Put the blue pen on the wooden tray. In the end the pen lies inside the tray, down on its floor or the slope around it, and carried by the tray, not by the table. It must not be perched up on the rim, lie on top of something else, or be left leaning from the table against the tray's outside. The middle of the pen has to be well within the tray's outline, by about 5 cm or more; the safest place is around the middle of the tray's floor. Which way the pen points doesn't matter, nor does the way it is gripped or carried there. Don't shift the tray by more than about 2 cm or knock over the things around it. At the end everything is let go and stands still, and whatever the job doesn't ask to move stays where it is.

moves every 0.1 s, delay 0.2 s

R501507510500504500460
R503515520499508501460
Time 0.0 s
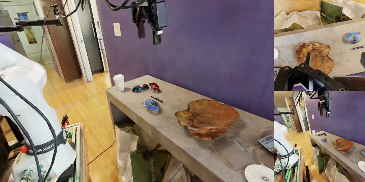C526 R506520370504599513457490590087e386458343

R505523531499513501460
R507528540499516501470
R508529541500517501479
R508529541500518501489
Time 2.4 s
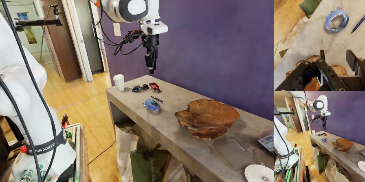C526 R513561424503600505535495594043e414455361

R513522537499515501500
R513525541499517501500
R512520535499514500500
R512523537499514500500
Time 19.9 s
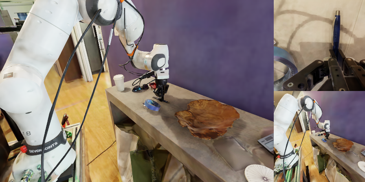C526 R527624463497600499571503570011e463488393

R503444496499495500490
R508442489499487501490
R512443482500480501490
R518453474500475501490
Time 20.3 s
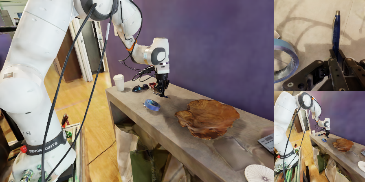C526 R529614463498600499570502571011e460484391

R523463467500473501490
R517476474500479502490
R519484474500479502490
R521489473500477502490
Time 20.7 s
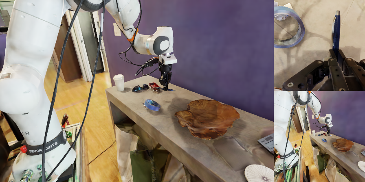C526 R534602456499600498554502584011e458478386

R517491480501481501490
R522491476501480501490
R525491473501477501490
R520491479501481501490
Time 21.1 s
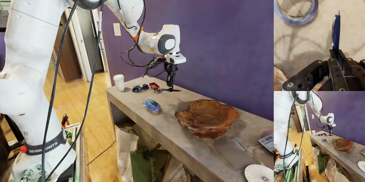C526 R540601447499600498538502592011e459477381

R524491476500479501490
R527491474500477501490
R523491481500481501490
R528491478500480500490
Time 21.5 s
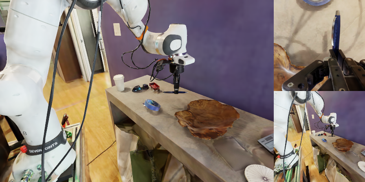C526 R545600439499600498520502598011e461477378

R531492475500477500490
R527493481500481500490
R531494477500479500490
R535495475500477500490
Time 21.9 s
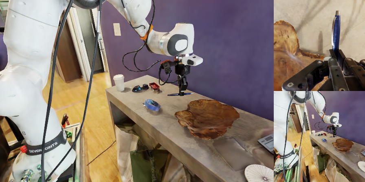C526 R551600430499600499502502600011e462477375

R531496481500480500490
R535497478500479500490
R537497475499477500490
R533497481499481500490
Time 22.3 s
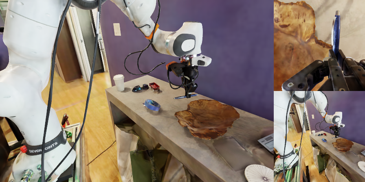C526 R556599422500600499484501599011e464478371

R536499477499479500490
R538501475500477500490
R533501480500481500490
R535508478500479500490
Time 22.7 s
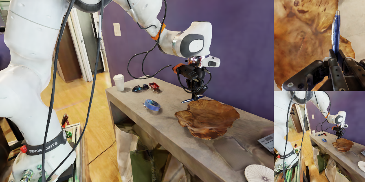C526 R562599414500600499466501594011e467480368

R535512478499478500490
R531512482499481500490
R528516486500484500490
R525516490500486500490
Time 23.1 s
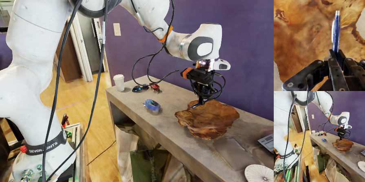C526 R568602407500600499449501586011e470483365

R523516493500488499490
R522514495500489499490
R521510497500492498490
R520507499500494498490
